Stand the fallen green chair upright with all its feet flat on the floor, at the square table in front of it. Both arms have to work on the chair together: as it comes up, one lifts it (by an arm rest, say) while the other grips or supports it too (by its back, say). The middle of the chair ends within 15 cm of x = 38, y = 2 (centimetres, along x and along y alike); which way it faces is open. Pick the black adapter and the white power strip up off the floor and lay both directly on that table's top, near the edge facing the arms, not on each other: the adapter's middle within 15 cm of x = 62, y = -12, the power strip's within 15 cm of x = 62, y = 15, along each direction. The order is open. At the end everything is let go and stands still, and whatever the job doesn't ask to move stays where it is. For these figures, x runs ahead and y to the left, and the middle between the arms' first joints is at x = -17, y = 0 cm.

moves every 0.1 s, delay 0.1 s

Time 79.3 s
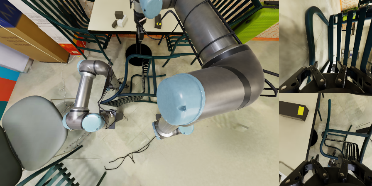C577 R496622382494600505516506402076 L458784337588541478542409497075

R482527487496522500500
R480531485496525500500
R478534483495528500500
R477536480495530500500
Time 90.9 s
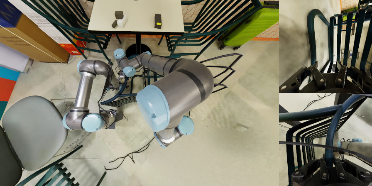C577 R465693332500599487401502511031 L458784337588541478542409497075

R490508500
R486511500
R487510500
R487510500
R491507500
R500500500
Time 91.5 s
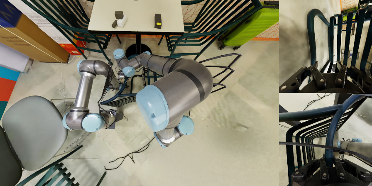C577 R465693332501599487401502511031 L458784337588541478542409497075

R500500500
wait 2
R501499500
R501498500
R501497500
R505494500
R505494500
R505494500
R504494501
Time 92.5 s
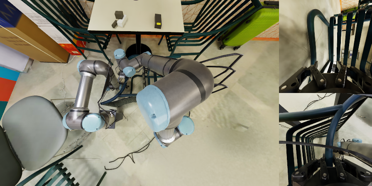C577 R466693332500599487401502511031 L458784337588541478542409497075

R502495502
R501495503
R501495503
R501495503
R501494503
R501494503
R502493504
R502492504
R502492504
R502492504
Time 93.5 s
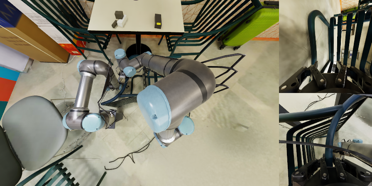C577 R467692331500599486401502511031 L458784337588541478542409497075

R502492504
R502492504
R502491504
R501491504
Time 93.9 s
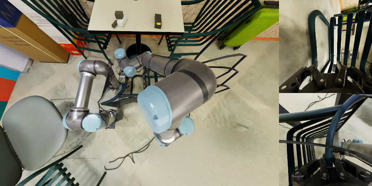C577 R467692331500599486401502511031 L458784337588541478542409497075

R501491504
R501491504
R501491504
R501491504
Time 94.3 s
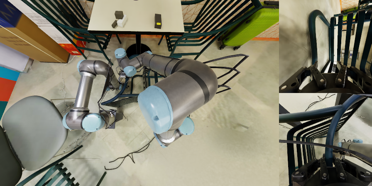C577 R468691331501599486401502511031 L458784337588541478542409497075

R501492504
R500492504
R500493504
R500493504
R499493504
R499493504
R499493504
R499493504
R499493504
R499494504
R499494504
R499494504
R499494504
R500493504
R500492504
R501492504
R501491504502500502490
R502491504
R502490504
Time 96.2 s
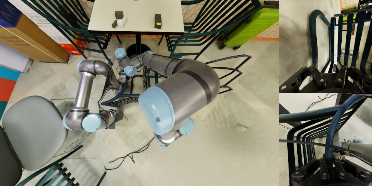C577 R469690331500599486401502511031 L458784337588541478542409497075

R503490504
R503490504
R504489504
R505489504501501502490
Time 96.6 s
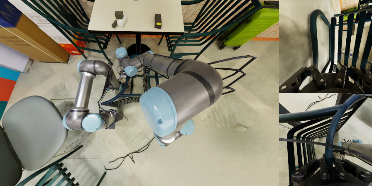C577 R469689331500599486401501511031 L458784337588541478542409497075

R506488504
R506488504
R507487503501500503490
R508486503
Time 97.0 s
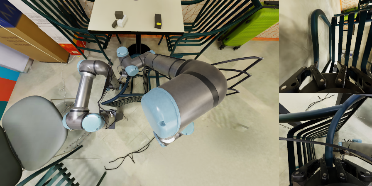C577 R471688331499599487401500511031 L458784337588541478542409497075

R510485503501500503490
R510484503501500503490
R512484503501500503490
R512483503501500503490
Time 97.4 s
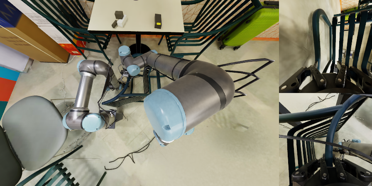C577 R473685331497599486401498511031 L458784337588541478542409497075

R513483502501500503490
R513483502501500503490
R514483502501500503490
R514483502501500503490
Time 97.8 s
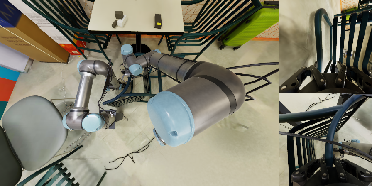C577 R476682331495599486401496511031 L458785337588541478542409497075

R514483502501500503490
R514483503501500503490
R514483503501500503490
R514484503501500503490
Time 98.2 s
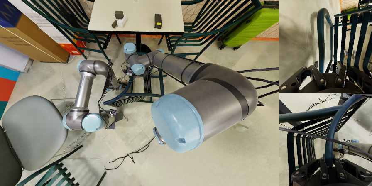C577 R480680331492599486401494511030 L458785337588541478542409497075

R514484502501501503490
R514484502501501503490
R513484502501501503490
R512485502
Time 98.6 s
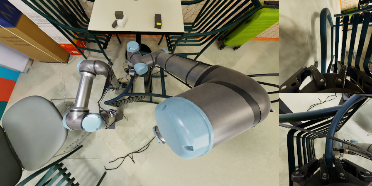C577 R483677331490599487401492511030 L458785337588541478542409497075

R510486502
R509487502501500502490
R508489502
R507490502
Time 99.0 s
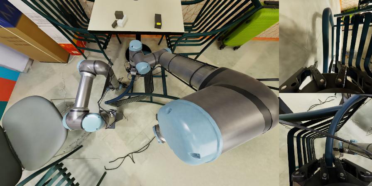C577 R485675331489598487401490511031 L458785337588541478542409497075

R505492503
R503493503
R502494503
R501495503
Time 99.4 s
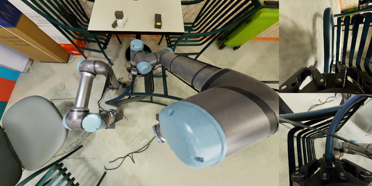C577 R486674331489598486401490511030 L458785337588541478542409497075

R500495503
R500495503
R500495503
R500495503
R500495503
R500495503
R500495503
R500495503
R500495503
R500495503 L505502498500500500479
R500495503 L511504496500500500479
R500495503 L511504495500500500479
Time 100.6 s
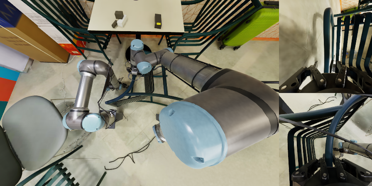C577 R486674331489598486401490511030 L459785337588542478542409497075

R500495503 L515506493
R500495503 L517506492500500500491
R500495503 L519507491
R500495503 L515506493
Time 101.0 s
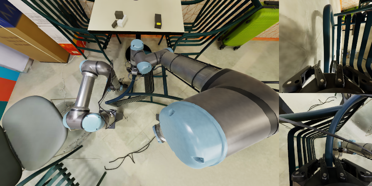C577 R486674331489598486401490511030 L462786335588542479542409497054

R500495503 L515506493
R500495503 L515506493
R500495503 L515506494
R500495503 L515506494
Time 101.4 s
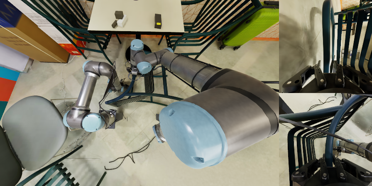C577 R486674331489598486401490511030 L466787334588542479542409497054

R500495503 L512505495
R500495503 L512505495
R500495503 L511505496
R500495503 L511505496
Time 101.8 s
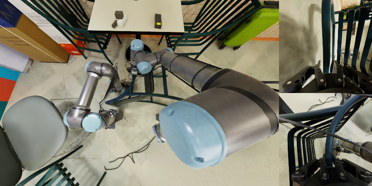C577 R486674331489598486401490511030 L469789333588542479542409497054

R500495503 L510505497
R500495503 L510505497
R500495503 L509504497
R500495503 L508504497
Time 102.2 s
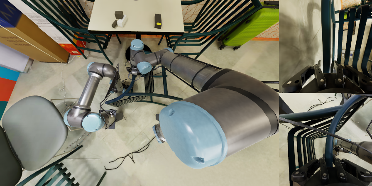C577 R486674331489598486401490511030 L471790332588542479542409497054

R500495503 L507503498
R500495503 L507503498
R500495503 L506503498
R500495503 L506503498
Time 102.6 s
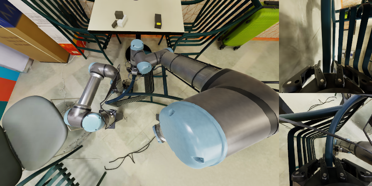C577 R486674331489598486401490511030 L473790332588542479542409497054

R500495503 L505503498
R500495503 L505503498
R500495503 L504502498
R500495503 L504502499
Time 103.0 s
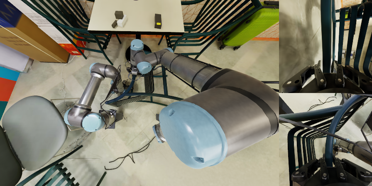C577 R486674331489598486401490511030 L474791331588542479542409497054

R500495503 L504502499
R500495503 L504502499
R500495503 L504502498
R500495503 L503502499
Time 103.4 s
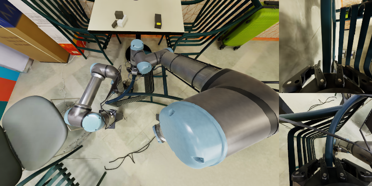C577 R486674331489598486401490511030 L475791331588542479542409497054

R500495503 L502501499500500501491
R500495503 L502501499500500501491
R500495503 L501501499500500500489
R500495503
